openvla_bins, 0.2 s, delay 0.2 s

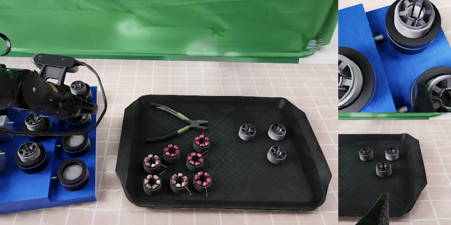R 313 151 393, -3 -49 87, 100 0 4, 100. L -207 -8 621, 8 13 99, 99 14 -9, 35. Camera 521, 2 -68 -73

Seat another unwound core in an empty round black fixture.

128 128 128 128 128 128 255 130 120 119 127 129 129 119
